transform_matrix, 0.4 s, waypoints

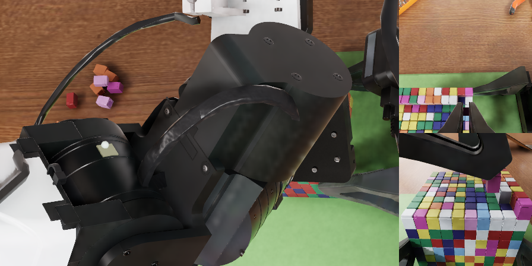R 326 10 28, -2 99 -14, 100 2 0, 81. L 335 21 98, 76 1 -65, 1 -100 0, 6. Camera 25 -203 698, 37 41 -83, 18 -91 -37
right matrix: 0.000 1.000 -0.024 0.326 0.136 0.024 0.990 0.010 0.991 -0.003 -0.135 0.028; gripper: 0.081
left matrix: 0.655 0.011 0.756 0.335 0.005 -1.000 0.010 0.021 0.756 -0.003 -0.655 0.098; gripper: 0.006

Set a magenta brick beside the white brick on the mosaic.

right matrix: 0.001 1.000 -0.022 0.326 0.135 0.021 0.991 0.010 0.991 -0.004 -0.135 0.028; gripper: 0.078
left matrix: 0.678 0.013 0.735 0.341 0.009 -1.000 0.009 0.024 0.735 0.001 -0.678 0.089; gripper: 0.003
